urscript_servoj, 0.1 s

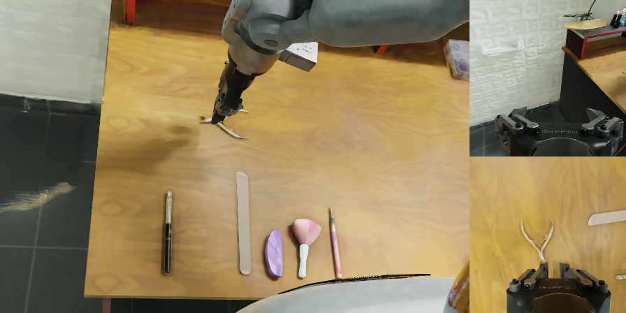R joints -137 -86 70 83 -83 39 20, 488 -3 58, 1 10 -100, -97 24 1, 19. L joints 135 -40 -114 -91 -40 24 77, 298 588 283, 72 -39 -57, -47 -88 1, 102. Camera 5 197 849, 44 -25 -86, -11 -97 22
servoj([-2.3950, -1.5095, 1.2137, 1.4554, -1.4507, 0.6736, 0.3455]) # right
rq_move(207) # right
servoj([2.3609, -0.7052, -1.9905, -1.5953, -0.7052, 0.4266, 1.3372]) # left
rq_move(0) # left

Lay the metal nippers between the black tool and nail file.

servoj([-2.3907, -1.5129, 1.1960, 1.4301, -1.5070, 0.6459, 0.4021]) # right
rq_move(205) # right
